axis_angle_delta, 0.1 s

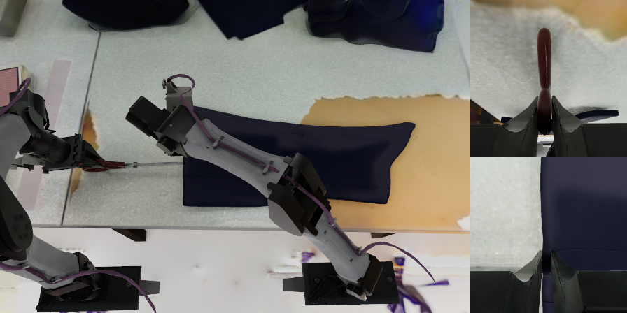R 332 101 68, 51 0 -86, 3 -100 2, 9. L 288 317 58, 2 -25 -97, 100 3 2, 12. Camera -10 8 852, 37 -4 -93, -2 -100 4

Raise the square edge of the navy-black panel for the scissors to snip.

right position: 0.0 0.0 0.2; rotation: 0.65 -0.76 -0.01 0.4; gripper: 0.0
left position: -1.0 -0.3 -0.4; rotation: 0.57 0.82 0.00 2.4; gripper: 0.0
